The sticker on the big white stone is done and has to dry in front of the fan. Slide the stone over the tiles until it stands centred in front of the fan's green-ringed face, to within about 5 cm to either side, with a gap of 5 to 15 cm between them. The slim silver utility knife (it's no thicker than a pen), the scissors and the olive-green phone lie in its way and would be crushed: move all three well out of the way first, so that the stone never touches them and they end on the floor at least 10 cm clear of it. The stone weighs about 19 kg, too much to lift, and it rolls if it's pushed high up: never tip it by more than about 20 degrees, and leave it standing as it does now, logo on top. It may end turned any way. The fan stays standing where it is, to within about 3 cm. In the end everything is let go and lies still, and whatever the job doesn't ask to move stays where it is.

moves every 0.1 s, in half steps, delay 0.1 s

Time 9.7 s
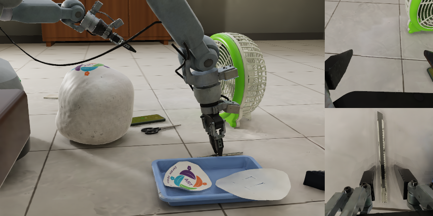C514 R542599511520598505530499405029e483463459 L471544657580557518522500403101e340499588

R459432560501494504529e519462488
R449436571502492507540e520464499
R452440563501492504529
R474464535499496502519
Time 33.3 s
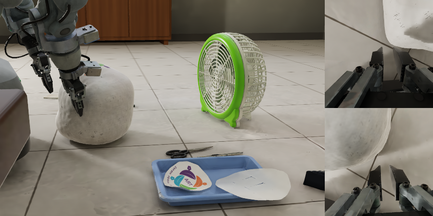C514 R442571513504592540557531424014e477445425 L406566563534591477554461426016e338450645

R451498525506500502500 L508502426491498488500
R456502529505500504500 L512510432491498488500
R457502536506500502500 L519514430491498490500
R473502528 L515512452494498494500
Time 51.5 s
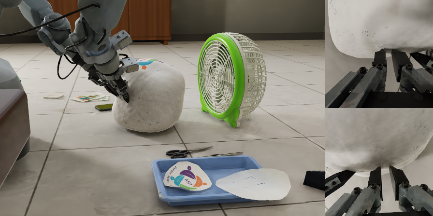C514 R472572560523577560554541426013e482460448 L463571569565576499552454428010e356478630

R565472532505506491500 L544482550507494492500
R563472531507504492500 L544482550506494494500
R565472532508504490500 L544482550506494494500
R565472532508506490500 L544482550507494492500e500500500
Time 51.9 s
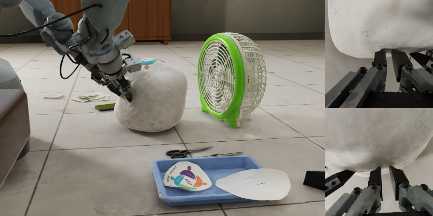C514 R474572561523577560554541426013e483460449 L465571571565576499552454428010e357477631

R563472531507506492500 L542482549505494491500e500500500
R554476526505506493500 L534484542505494493500
R544478520505504493500 L526488535504494495500
R536482517505504493500 L520490528503496497500
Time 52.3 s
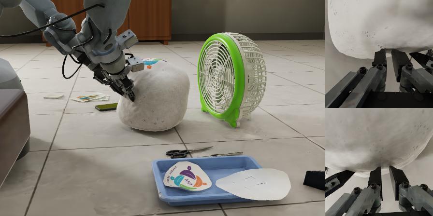C514 R476572562523577559554541426013e483459450 L467571572566575499551454428010e357478630

R531484515504502495500 L516492525
R531484515504502495500 L516492525503496497500
R531484515504504495500 L516492525503496497500
R531484515504504495500 L516492525505496498500
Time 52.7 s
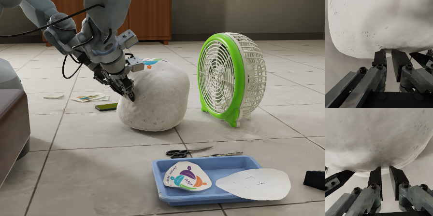C514 R476572562523577559554540426013e483459450 L467571572566575499551454428010e357478630

R531484515504504495500 L516492525505496498500
R531484515504504495500 L516492525503498497500
R531484515504504495500 L516492525
R531484515504504495500 L516492525503496497500
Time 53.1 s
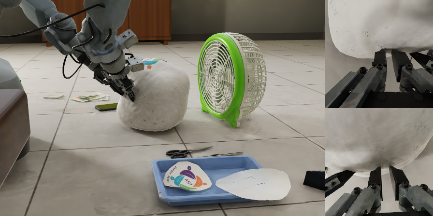C514 R476572562523577559554540426013e483459450 L467571572566575499552454428010e357478630

R531484515504504495500 L516492525503496497500
R531484515506504496500 L516492525504496495500
R531484515506504496500 L516492525504496495500
R531484515504502495500 L516492525503496497500
R531484515504502495500 L516492525503496497500
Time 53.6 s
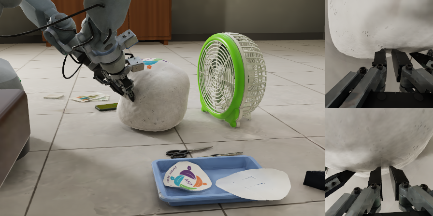C514 R476572562523577559554541426013e483460450 L467571572566575499551454428010e357478630

R531484515504504495500 L516492525503496497500
R531484515504504495500 L516492525503496497500
R531484515504504495500 L516492525503496497500
R509490503503502497500 L499498504503498499500
R487498489500500500500 L482504485499500502500
R477480464500500500506 L456484482497502501509
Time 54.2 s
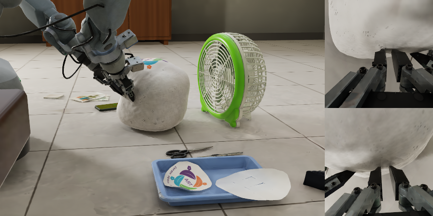C514 R476572562524577560554540426013e483459449 L467571572566575499552454428010e356477630

R470464442499500502506 L435464485499502502509
R465450428499500502537 L420448492500500500539
R463440425502500501534 L414438484498500499534e434462519
R462444429502500501540 L416444485500500500540e437462515
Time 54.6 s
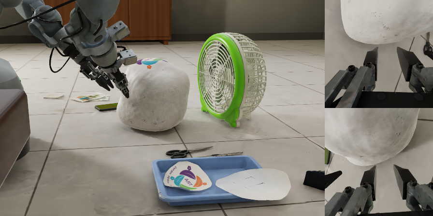C514 R471564550524577560554540426036e481453439 L453564570566576499552454428037e348473633

R466450435499500502530 L428446487498500499529
R479470465499500502520 L460468492498500499519
R491488488500500500508 L484490496499500502508
R499498502
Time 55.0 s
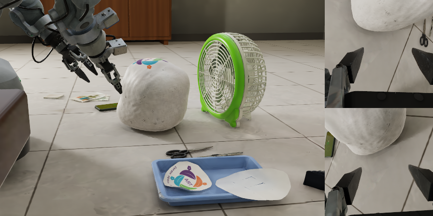C514 R466556540524577560554541426074e479447428 L442556568565576499552454428073e340467636

hold
L504498501
L504498501
L504498501
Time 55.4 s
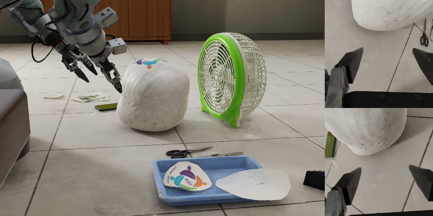C514 R466556540524576560554541426074e479447428 L441556568565576499552454428074e340467636

hold
hold
hold
hold
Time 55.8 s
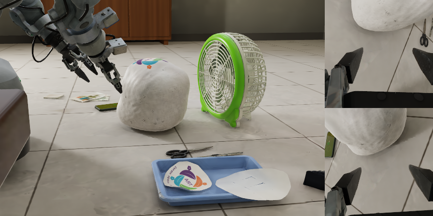C514 R466556540524577560554540426074e479447428 L442556568565576499552454428074e340467636

hold
hold
hold
hold
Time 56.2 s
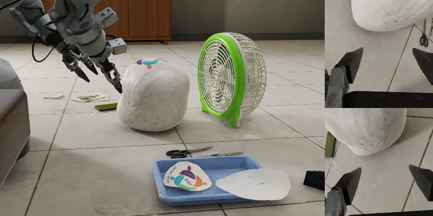C514 R466556540524577560554540426074e479447428 L442556568565576499552454428074e340467636

done
